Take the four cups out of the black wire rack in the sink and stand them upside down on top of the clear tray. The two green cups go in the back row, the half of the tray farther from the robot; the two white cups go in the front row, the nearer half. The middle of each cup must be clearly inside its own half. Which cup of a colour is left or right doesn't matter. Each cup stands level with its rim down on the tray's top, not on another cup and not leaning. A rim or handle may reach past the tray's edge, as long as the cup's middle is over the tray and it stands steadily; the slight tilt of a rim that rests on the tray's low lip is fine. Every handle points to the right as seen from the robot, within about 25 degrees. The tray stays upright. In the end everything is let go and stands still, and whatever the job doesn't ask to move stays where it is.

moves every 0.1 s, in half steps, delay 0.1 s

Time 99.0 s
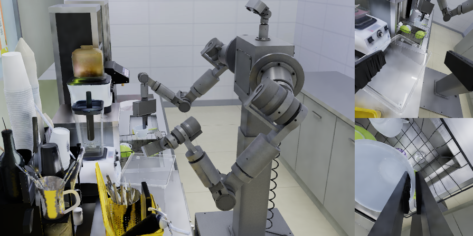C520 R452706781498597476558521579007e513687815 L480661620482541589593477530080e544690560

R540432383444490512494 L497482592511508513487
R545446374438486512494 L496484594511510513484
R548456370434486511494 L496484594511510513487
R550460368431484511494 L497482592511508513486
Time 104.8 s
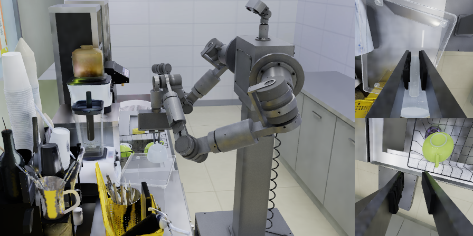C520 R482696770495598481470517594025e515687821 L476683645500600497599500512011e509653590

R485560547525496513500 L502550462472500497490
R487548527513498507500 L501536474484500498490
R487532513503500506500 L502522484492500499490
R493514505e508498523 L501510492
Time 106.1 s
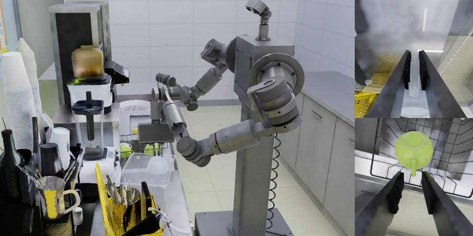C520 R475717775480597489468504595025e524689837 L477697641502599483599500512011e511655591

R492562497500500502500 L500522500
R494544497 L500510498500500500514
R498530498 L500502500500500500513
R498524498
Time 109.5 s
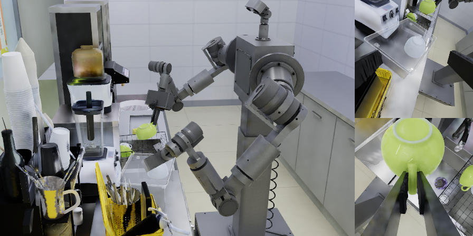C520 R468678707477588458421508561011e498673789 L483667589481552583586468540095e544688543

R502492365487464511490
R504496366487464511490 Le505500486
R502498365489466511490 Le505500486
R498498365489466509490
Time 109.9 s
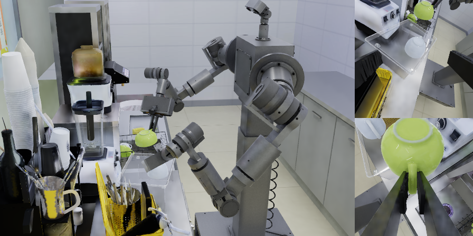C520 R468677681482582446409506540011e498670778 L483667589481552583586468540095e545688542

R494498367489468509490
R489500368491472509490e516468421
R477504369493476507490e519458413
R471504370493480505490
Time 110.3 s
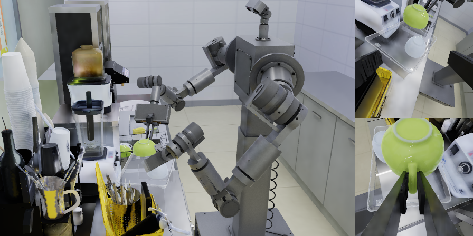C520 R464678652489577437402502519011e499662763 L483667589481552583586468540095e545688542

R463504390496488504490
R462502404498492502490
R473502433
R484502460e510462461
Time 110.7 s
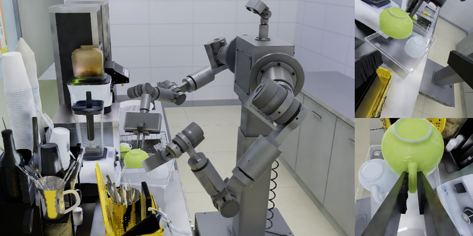C520 R456679632492575435401500512011e500650749 L483667589481552583586468540095e545688541

R492498481e510484479 Le505500488
R501496494 Le505500488
hold
hold
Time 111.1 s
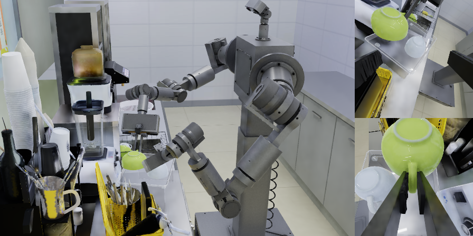C520 R456679630493575435401500512011e501646746 L483667589481552583586468540095e545688540

hold
hold
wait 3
R502512502498502500490
R502524504496504500490
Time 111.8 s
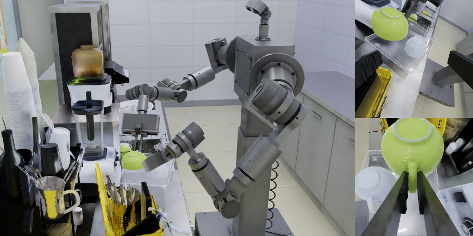C520 R456680630492575434401500512011e502647746 L483667589481552583586468540095e546688540

R501546506
R501564506498504500490
R502560502
R502552500
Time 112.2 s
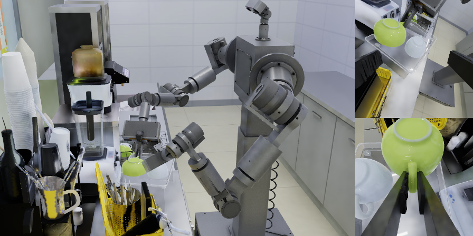C520 R456692631490573433401500515011e504654749 L483667589481552583586468540095e546688540

R502534500
R502522500
R500510500500500500514
R500502500500500500512e511502493
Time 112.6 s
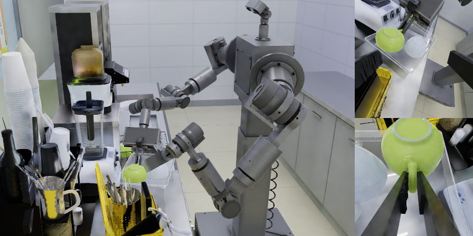C520 R456696631490574433401500515021e506655749 L483667589481552583586468540095e546688540

Re511502493
hold
hold
hold
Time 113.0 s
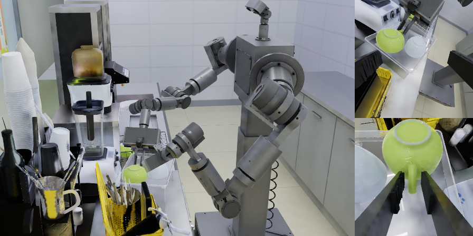C520 R456696631490573433401500515023e507656748 L483667589481552583586468540095e546688540

hold
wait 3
R501486508
R503470514
R504450539
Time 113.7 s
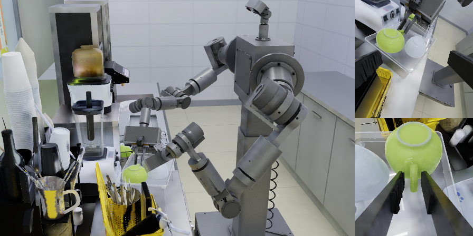C520 R456693632491574433401501514023e506657750 L483667589481552583586468540095e546688540

R506434559
R507440589502504500500
R511450612504506498500
R511470626508510497500
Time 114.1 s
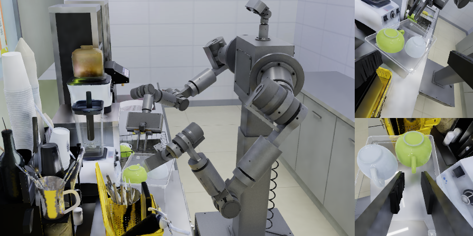C520 R459679654490576436402501518023e504665761 L483667589481552583586468540095e546688540

R510488634511512495500e504544557
R510498638511514493500e506542555
R512502636513516491500
R510506638515518491500
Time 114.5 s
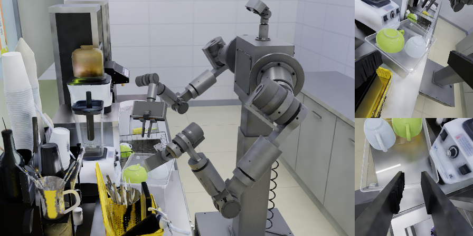C520 R462679684488582445404505528023e504672774 L483667589481552583586468540095e546688540

R510508636515518493500
R506512637515518493500
R502514637515520491500
R498518637515520489500
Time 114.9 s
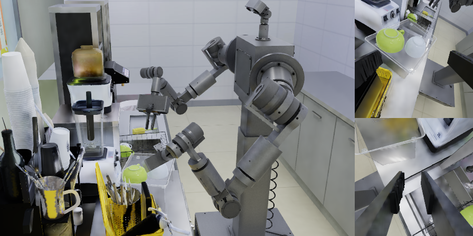C520 R464681714486589457410507542023e502676788 L483667589481552583586468540095e546688540

R492520636517520492500
R484524635517520492500
R478526634517520490500
R470532632517520492500
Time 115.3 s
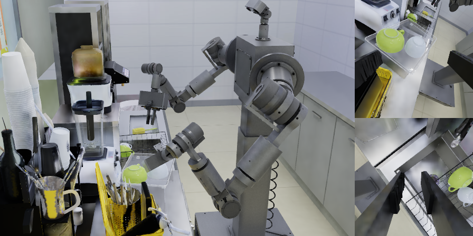C520 R461686739487594469416506554023e501678801 L483667589481552583586468540095e546688540

R465536629515520491500
R457542626515518491500
R449546621515516491500
R444550617515516491500
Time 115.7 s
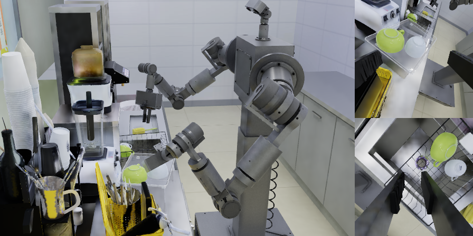C520 R452695766490598481425505566023e500678817 L483667589481552583586468540095e546688540

R440552614513516493500
R437560606511512495500
R435568600509510495500
R442570576507508495500
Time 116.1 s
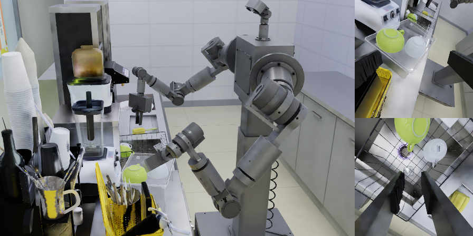C520 R436710790493599491432502573023e501676830 L483667589481552583586468540095e546688540

R448568557504504498500
R462550532
R480534514
R489518505
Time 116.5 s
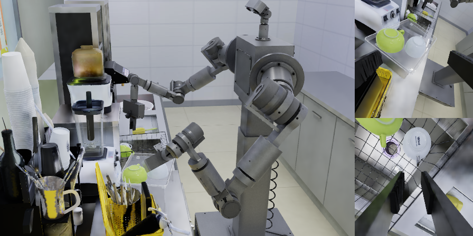C520 R429719796493599492433501574023e501676833 L483667589481552583586468540095e546688540

R498504502
hold
hold
R496512500500498498500
R490526497500496496500
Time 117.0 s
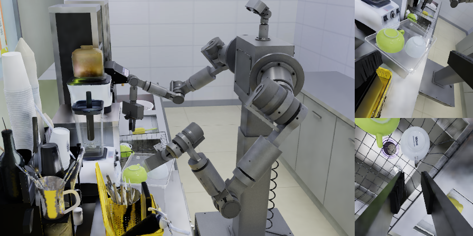C520 R428722797494600492432502573023e501676832 L483667589481552583586468540095e546688540

R487546493500494496500
R483562490500492496500
R491562493
R497554494
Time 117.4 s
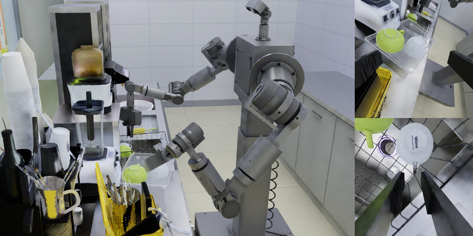C520 R425734795496600492429503571023e501676830 L483667589481552583586468540095e546688540

R500542496
R502532498
R502528502
R504524502
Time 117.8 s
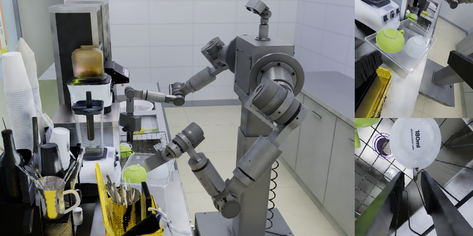C520 R425741795496600492429503571023e502678829 L483667589481552583586468540095e546688540

R506522503
R506520505
R506514503
R504510502
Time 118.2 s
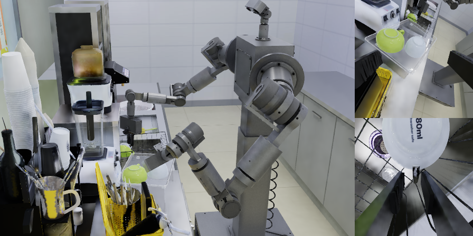C520 R426744796497600492429503571023e503679830 L483667589481552583586468540095e546688540

R500506500498500500477
R500502500498500500477
R500500500500500500493
R500500500500500500493
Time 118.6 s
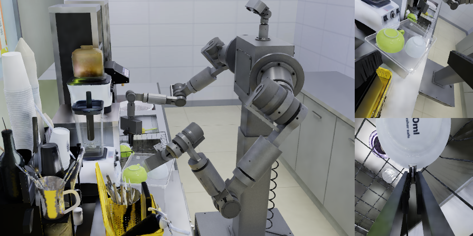C520 R426745795497600491429504571008e504679830 L483667589481552583586468540095e546688540

R500500500500500500493
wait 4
R500492500
R500486500
R500462500
R500440500
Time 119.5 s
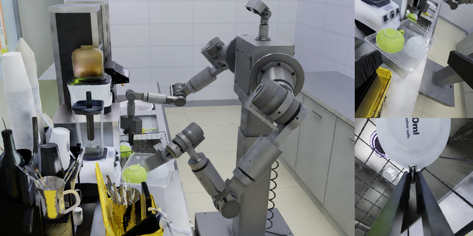C520 R427741795497600492429504570007e503678830 L483667589481552583586468540095e546688540

R501414494
R503392488
R515386473500498502493
R525388456500496502493
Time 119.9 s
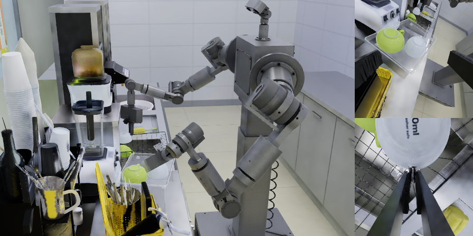C520 R430716791497600492428504570007e498674828 L483667589481552583586468540095e546688540

R539402436500490500493
R549414419500486502493
R556426407498482502493
R562436402498480502493
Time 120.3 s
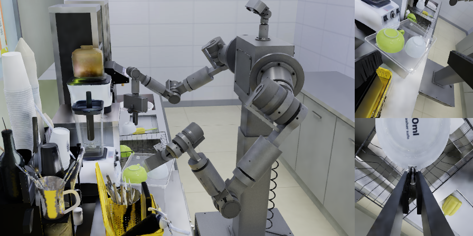C520 R442699774498600491421504561007e494672818 L483667589481552583586468540095e546688540

R565444398498476502493
R565448396498474502493
R563452392500474502493
R564454390500472502493
